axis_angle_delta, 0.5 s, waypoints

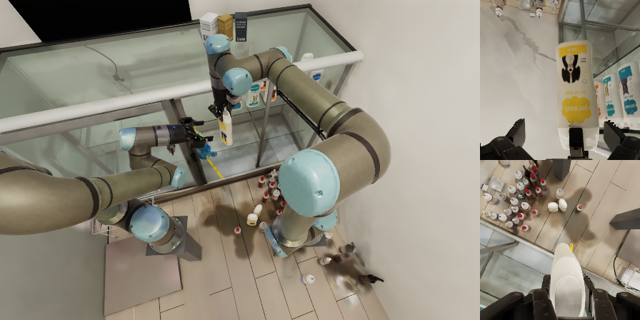R 419 31 976, -1 0 -100, -64 77 0, 38. L 356 102 964, 41 -83 -37, 90 43 2, 88. Camera -197 1 1631, 52 -3 -86, -5 -100 1

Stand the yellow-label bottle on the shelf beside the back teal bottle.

right position: 0.0 0.0 0.0; rotation: 0.10 -0.13 -0.99 0.1; gripper: 0.0
left position: 6.1 -6.4 -4.8; rotation: -0.82 -0.42 0.38 8.3
